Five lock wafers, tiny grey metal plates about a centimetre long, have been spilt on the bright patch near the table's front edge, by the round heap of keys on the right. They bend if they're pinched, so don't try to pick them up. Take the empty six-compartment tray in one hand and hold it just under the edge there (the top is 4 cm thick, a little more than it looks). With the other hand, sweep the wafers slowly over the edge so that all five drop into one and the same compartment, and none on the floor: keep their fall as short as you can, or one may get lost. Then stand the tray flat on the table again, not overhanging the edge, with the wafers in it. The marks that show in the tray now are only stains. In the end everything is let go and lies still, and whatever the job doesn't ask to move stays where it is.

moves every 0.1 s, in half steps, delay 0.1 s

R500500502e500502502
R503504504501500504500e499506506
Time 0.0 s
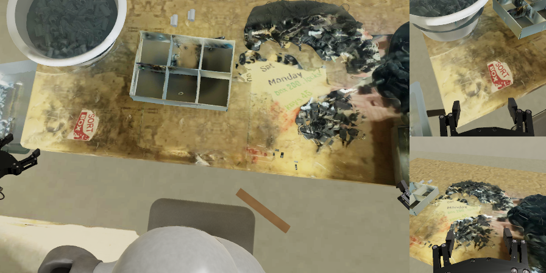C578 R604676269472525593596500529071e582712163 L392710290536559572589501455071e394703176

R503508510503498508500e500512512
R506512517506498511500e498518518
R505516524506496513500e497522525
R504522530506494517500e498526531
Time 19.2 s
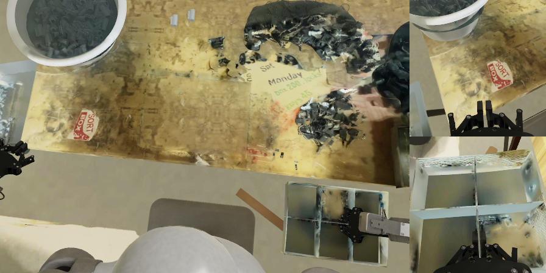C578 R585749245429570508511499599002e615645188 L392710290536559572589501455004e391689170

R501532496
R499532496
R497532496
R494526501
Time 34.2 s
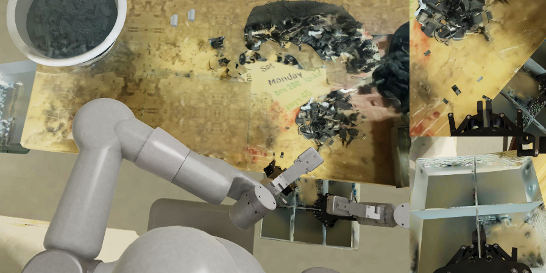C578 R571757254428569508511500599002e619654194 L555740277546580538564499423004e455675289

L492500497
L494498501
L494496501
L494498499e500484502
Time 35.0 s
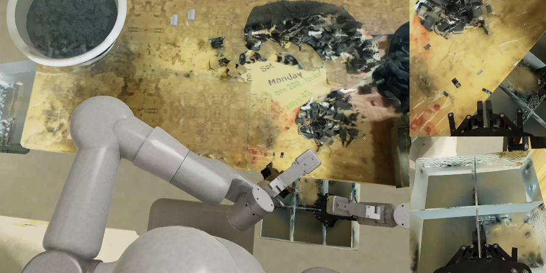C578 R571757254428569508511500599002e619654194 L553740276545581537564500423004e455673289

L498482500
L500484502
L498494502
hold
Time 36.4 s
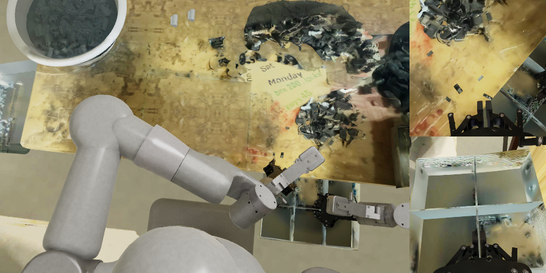C578 R570757254428569508511500599002e619654194 L555738278546581537563500423004e455672289

R496500501 L520504515504504497500
L513504508
R496500501 L513502506502502498500
R496500503 L515500510501502496500
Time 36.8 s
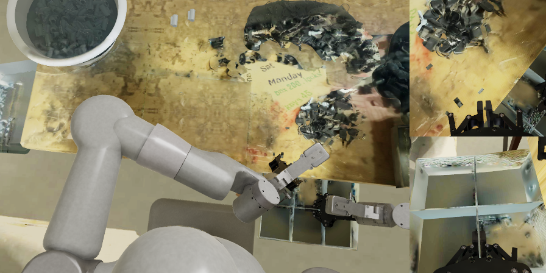C578 R570757254428569508511500599002e619654194 L559738281549578538562500421004e456672289

R496498501 L516502512502502498500
R496498501 L515504510504502497500
L515502508
L513504504502504498500
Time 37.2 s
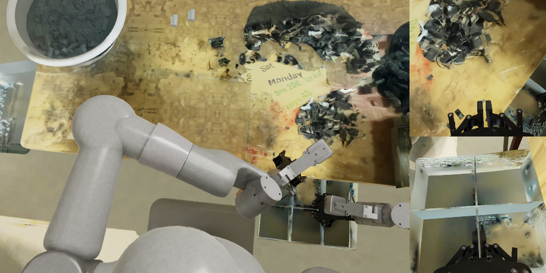C578 R569757254428569508510500599002e619654194 L561737284551577539561500421004e456672289

R500500502 L510502503
L507504505
R498500502 L509502507
L511502505502502498500e502514498
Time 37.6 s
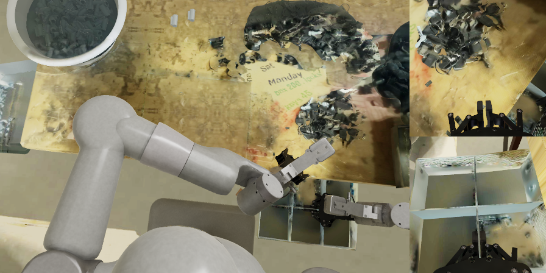C578 R569757255428569508511500599002e619654194 L563738285552576539560500420004e457672288

L510500503e500516498
R498500500 L508502501
L507500505502500498500
L506500501
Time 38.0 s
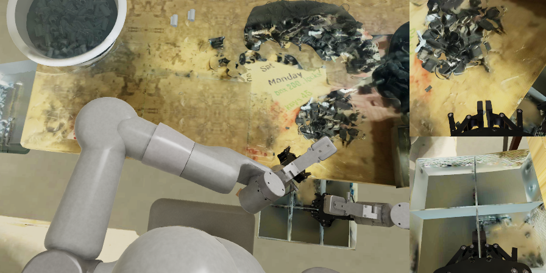C578 R569757255428569508511500599002e619654194 L564737286553575539559500420004e457674288

R498500500 L506506497
L506508497
L504508499
L504506499e498518498
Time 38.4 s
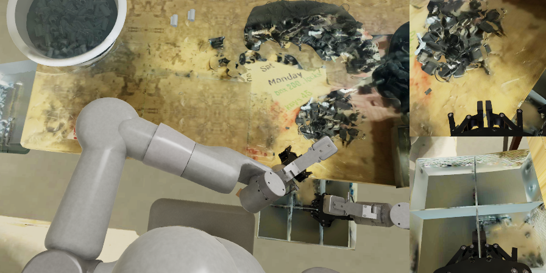C578 R569757255428569508511500599002e619654194 L565738287554575540559500420004e457674288

R498500500 L504508499e498522498
L504506499
L502504502
L502504500
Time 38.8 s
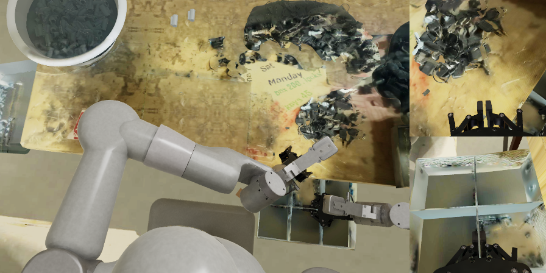C578 R568757255428569508511500599002e619654194 L566739287554575540559500419004e457677288

R498500500 L502508498
L502508498
L502508498e496518499
L502508498e494520499
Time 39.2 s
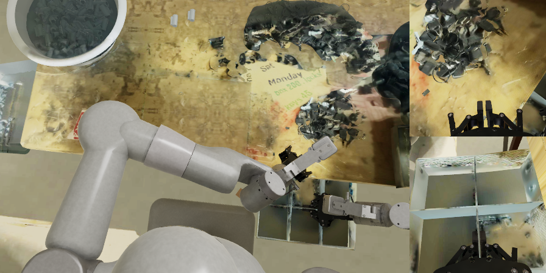C578 R568757255428569508511500599002e619654194 L566740287554574540559500419004e457677288

L500506498
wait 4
L500502500
L500504500
L500504500
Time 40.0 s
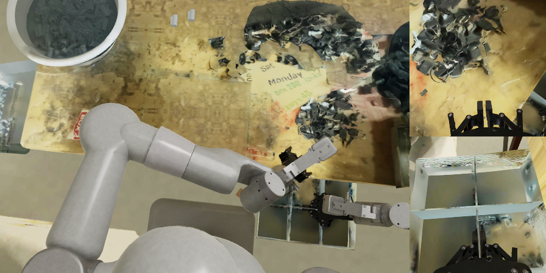C578 R568757255428569508511500599002e619654194 L566740287554574539559500419004e457680287

L500504500
L500504500
L500504498
L500504498
hold
L498504498
L498504498
L500504498
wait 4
L493502493
L486500490498502502500
L482500488
L482500488496500503500
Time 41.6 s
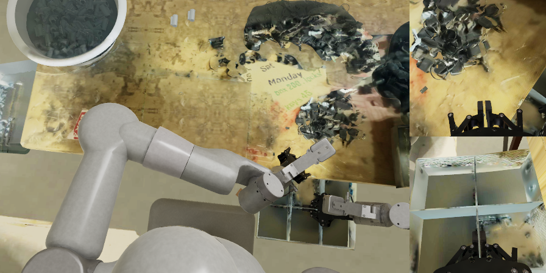C578 R568757255428569508511500599002e619654194 L565741286554575539559500419003e456680287

L484500488
L484500488499500504500
L484500488
L484500486496502503500
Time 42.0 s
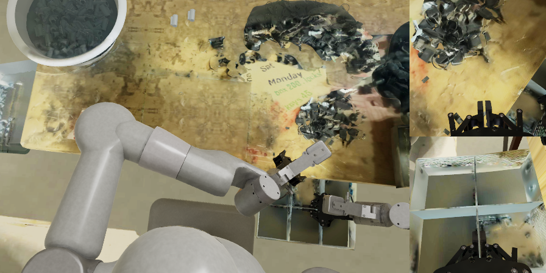C578 R568757255428569508511500599002e619654194 L561741283552577538559500419003e454679288

L484500488
L484500488499500504500
L484500488
L486500486496502503500
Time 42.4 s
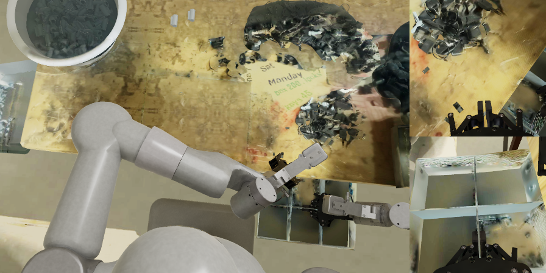C578 R568757255428569508511500599002e619654194 L558741282550578537559500419003e453679288

L486500488
L485500490498500502500e497480505
L486500490e501476504
L489500491501502504500
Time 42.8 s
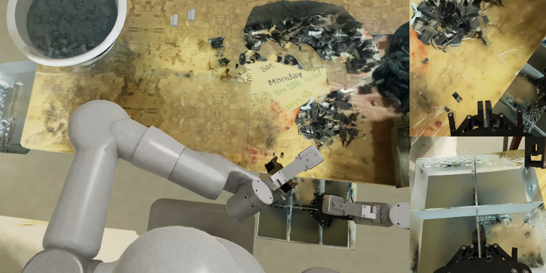C578 R568757255428569508511500599002e619654194 L555741279549579536559499419003e452678289

L488500489
L488500489498500502500
L491500493
L493500495
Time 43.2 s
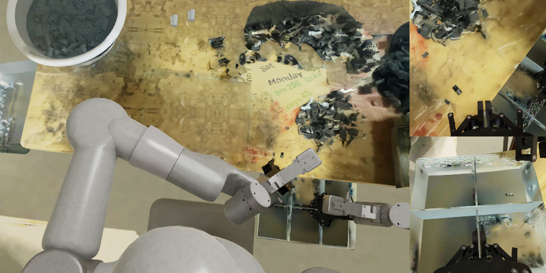C578 R568757255428569508511500599002e619654194 L553741278548580535559500419003e451676289

L493500495498500502500e498484502
L493500493e500482502
L495500495
L495500495
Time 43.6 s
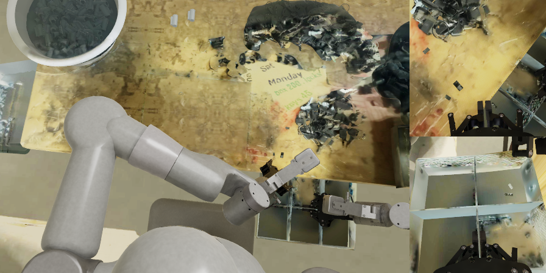C578 R568757255428569508511500599002e619654194 L552741277547581535559500420003e451674289

L495500493498502502500
L493500495
L493500495
L495500497
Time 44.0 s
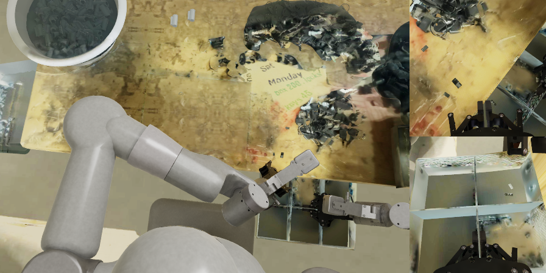C578 R568757255428569508511500599002e619654194 L551741276547582534559500419003e451674289

L498492498
L498482498
L500484500
L502490502
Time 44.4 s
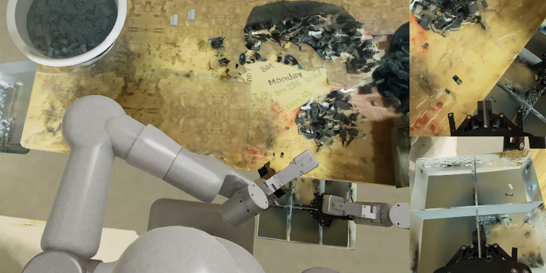C578 R568757255428569508511500599002e619654194 L551740276546582533559500419003e451673290

L502494502e500488502
L502494500e502488502
L502494500
L502498498
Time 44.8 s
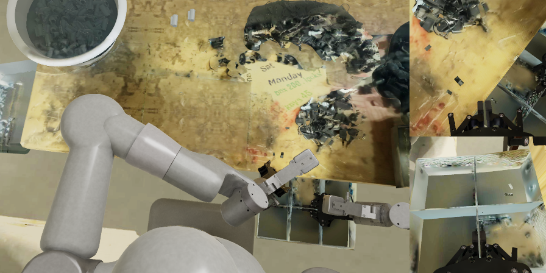C578 R568757255428569508511500599002e619654194 L551739276546582534559500419003e451672290

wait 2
R492500501 L505498509500498500500
R486500502 L509500521500494500500
R482498502 L510500529500494500500
R482498502 L510498529500494500500
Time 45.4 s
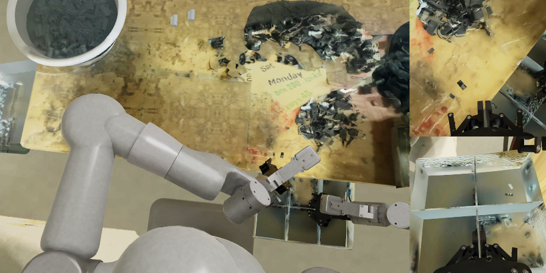C578 R566757255429570508511500599002e619654194 L552739279546582535561500420003e451671290

R482500502 L510498529500494500500
R482500502 L510498529500494500500
R482498502 L510498529500494500500
R482498502 L510498529500494498500
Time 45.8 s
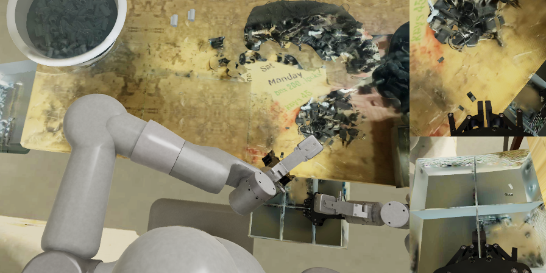C578 R563757255429570508511500599002e619654194 L553739285544582537564500423003e452671290

R484500502 L510498527500494498500
R482500502 L508500529500492500500
R482500502 L510500527498492500500
R480498503 L510500527498494500500
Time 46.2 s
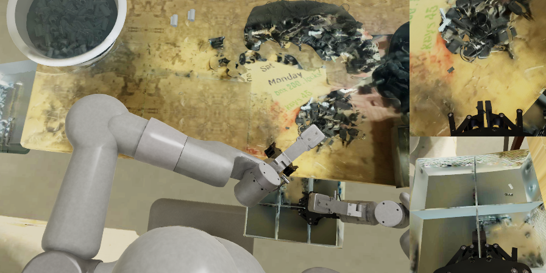C578 R559757256429570508511500599002e619655194 L555739290543582539568500426003e453672289

R484498502 L509504519
R486498502 L505510509e502520498
R490500501 L501512504e500522498
R490500501 L500510500
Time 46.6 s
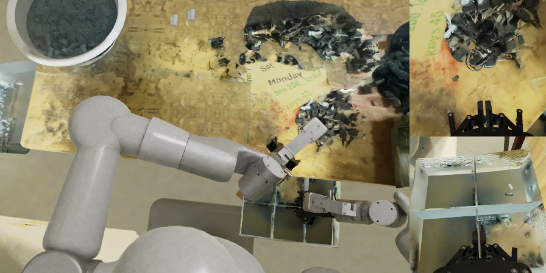C578 R556757256429569508511500599002e619655195 L557740293542582539569500427003e454673289

R496500501 L494504499
L487502492498498502500
L483502490
L485502490
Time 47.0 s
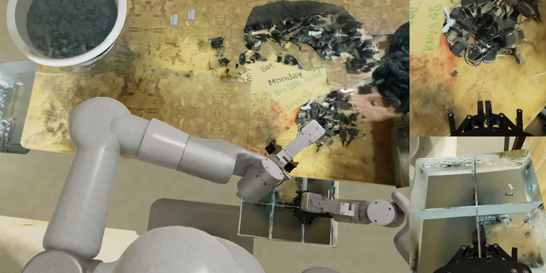C578 R556757256428569508511500599002e619656195 L555741292541583539569500428003e453674289

L483502490498498502500
L482502488
L484502488496500503500
L485502490
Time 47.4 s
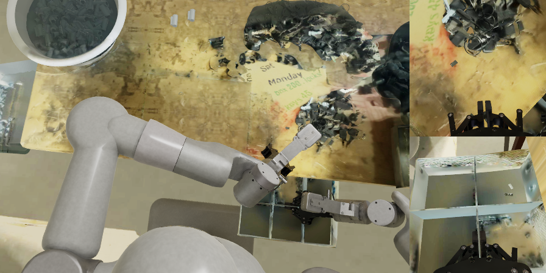C578 R556757256428569508511500599002e619656195 L552741289540584538569499428003e452674289

L483500490
L482500488498498502500
L482502488497498505500
L485502490
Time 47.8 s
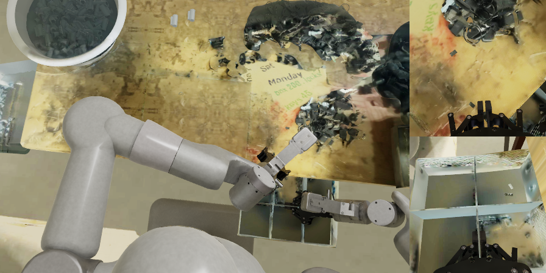C578 R556757256428569508511500599002e619656195 L550741286539585537569500428003e450674289

L485500490
L483500490498500502500
L483502490
L483500490498500502500e494484503
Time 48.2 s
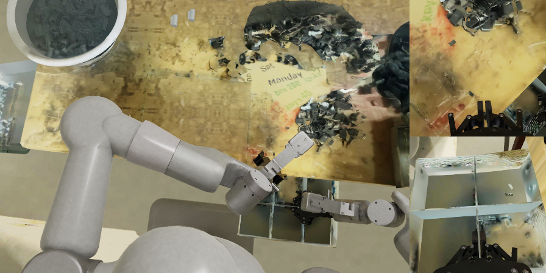C578 R556757256428569508511500599002e619656195 L547741284538585536569500428003e449674290

L485502490e496482503
L485500494498498502500
L485502492
L487500494498500502500
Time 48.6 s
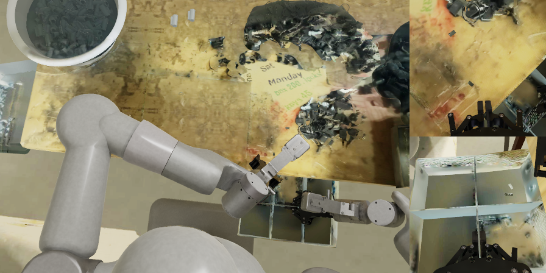C578 R556757256428569508511500599002e619656195 L544741281537586534569499428003e448672290

L492500497
L492500497
L489500495
L492500497498498502500e500486502
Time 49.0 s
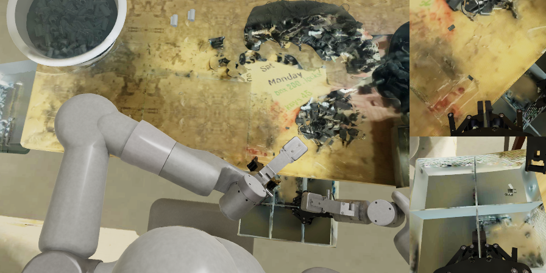C578 R556757256428569508511500599002e619656195 L543741280536587534569499427003e448672290

L492502497e500484502
L494500499
L493502495
L494500497
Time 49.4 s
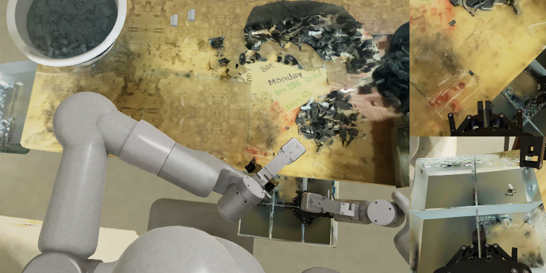C578 R556757256428569508511500599002e619656195 L541741279535587533569500428003e448670290

L492500499
L492502499498500502500
L494502499
L494500501
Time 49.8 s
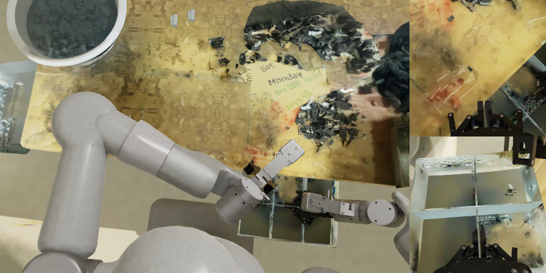C578 R556757256428569508511500599002e619656195 L540741277535588532569499427003e447670290

L494498501
L496496503
L499494504
L499494504
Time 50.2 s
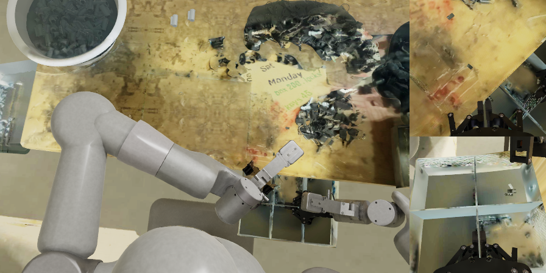C578 R556757256428569508511500599002e619656195 L540741277535588532569500427003e447670290

L499494504e502486500
L498492502e502484500
L498492502
L500494500
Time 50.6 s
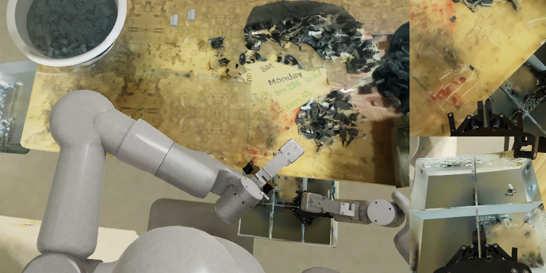C578 R556757256428569508511500599002e619656195 L540740277535588532569500428003e447668291

L500496502
hold
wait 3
R496500501 L506498511
R492500501 L513498520502498498500
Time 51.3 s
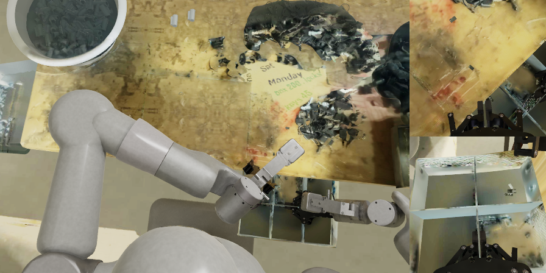C578 R556757256428569508511500599002e619656195 L540739278535588532569500428003e447667291

R490500501 L518500526503498495500
R488500502 L517502524503500495500
R488500502 L513504522504500497500
R488498502 L513502522504500497500
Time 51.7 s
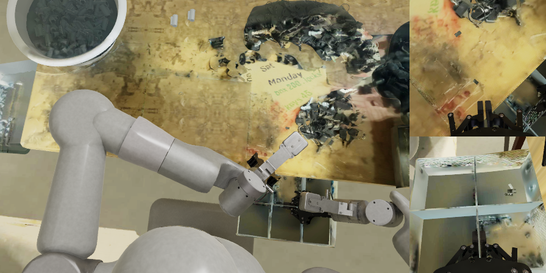C578 R554757256429570508511500599002e619656195 L543739284537586535570500428003e447667291

R488498502 L515502522504500497500
R488500502 L515504524503500495500
R488500502 L515504524e500516500
R488500502 L513504524504500497500
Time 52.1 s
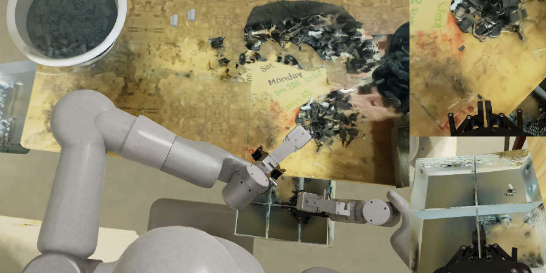C578 R553757256429570508511500599002e619656195 L546739288539584537569500428003e448668290

R488500502 L516502526
R488498502 L515502524503500495500
R488498502 L510506517
R490498501 L506514511
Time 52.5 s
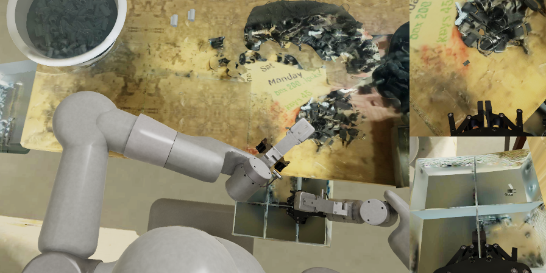C578 R551757256429570508511500599002e619657196 L549738293541582539569500428003e448669290

R490500501 L503514506
R492500501 L502514500e500522498
R492500501 L495510493e496520499
R494500501 L490506487
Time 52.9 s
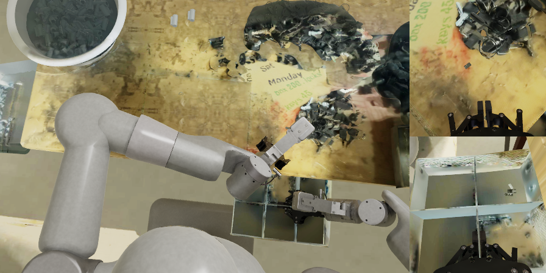C578 R550757256429570508511500599002e619657196 L550741294541582540569500428003e448671290

R496498501 L486502488498500502500
L484502488
L484502488496498503500
L484502488
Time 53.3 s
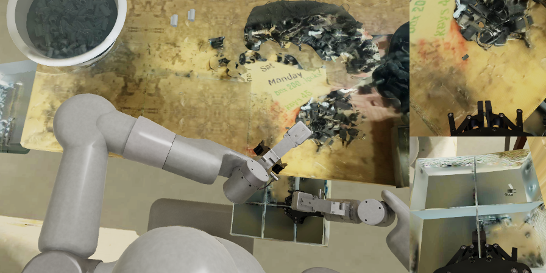C578 R550757256429570508511500599002e619657196 L548741291541583539569500428003e447672290

L484502488498500502500
L484502488
L484502488498500502500
L484502488
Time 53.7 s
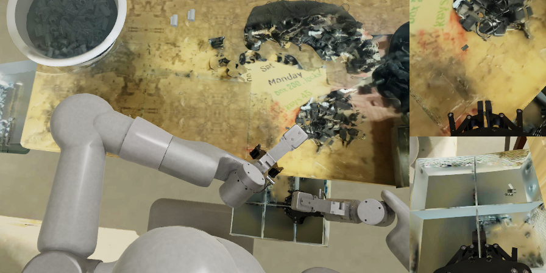C578 R550757256429570508511500599002e619657196 L545741288540584537569500428003e446672290

L484502488496498503500
L484502488
L485502490498500502500
L485502490
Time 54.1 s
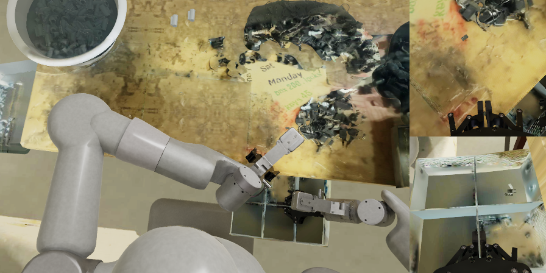C578 R550757257429570508511500599002e619657196 L542741286538585536569499428003e444672291

L485502490498500502500
L484502488497500505500e498484502
L484502488e498482502
L486502490
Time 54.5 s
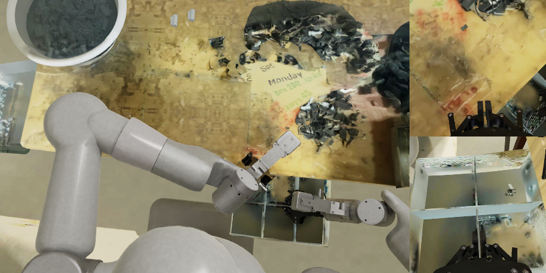C578 R550757257429569508511500599002e619657196 L539741283537586535569499428003e443671291

L488502489
L487502494498498502500
L492502497
L492502497
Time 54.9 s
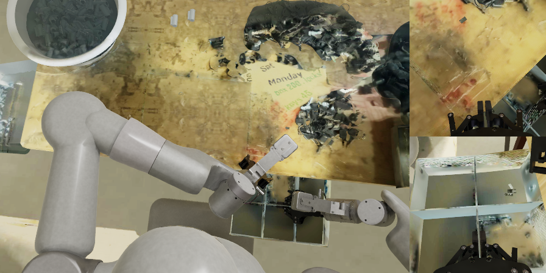C578 R550757257429569508511500599002e619657196 L537741281536587534569500428003e443670291

L491502493
L491502495e500486500
L491502495498500502500e500486500
L491502495
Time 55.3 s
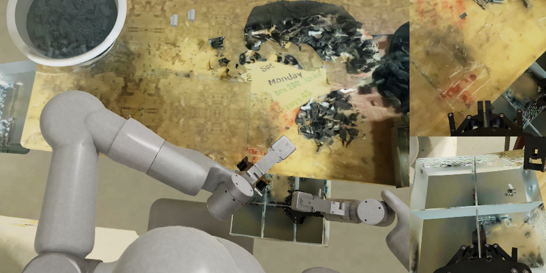C578 R550757257428569508511500599002e619657196 L536741280536587534569499428003e442669291

L493502495
L494502497
L494502499
L494502497498500502500
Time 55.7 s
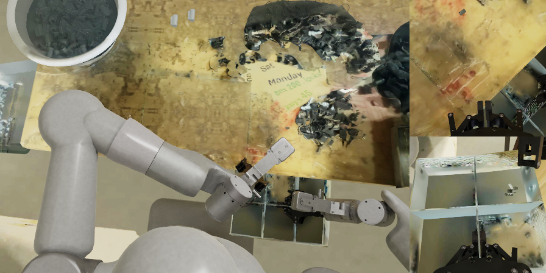C578 R550757257429569508511500599002e619657196 L535741279535587533569500428003e442668291

L494502497
L494502497
L494502499
L496500501
